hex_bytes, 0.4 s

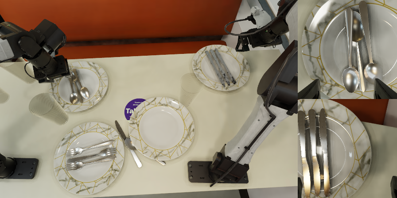R 384 545 491, -9 94 32, 97 1 24, 98. L -348 572 374, -7 98 18, 95 1 32, 60. Camera 688, -2 90 44, 100 2 0

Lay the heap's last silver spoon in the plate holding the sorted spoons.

80080080080080080000C90B79A5A880F9167FA003
